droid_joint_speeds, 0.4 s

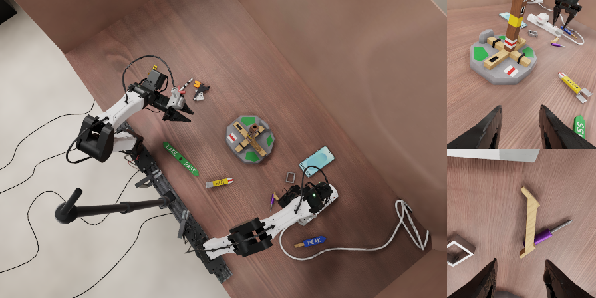R joints -7 122 100 -75 -8 74, 382 -276 75, -11 15 -98, -99 -12 10, 38. L joints 25 72 36 -40 68 60, 255 198 155, 48 -80 -36, -77 -58 25, 33. Camera 181 -132 1406, 8 12 -99, 81 -58 0

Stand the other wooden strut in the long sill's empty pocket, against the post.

[-0.03, 0.02, -0.06, 0.04, 0.03, -0.04, 0.61, 0.00, 0.00, 0.00, 0.00, 0.00, 0.00, 0.66]
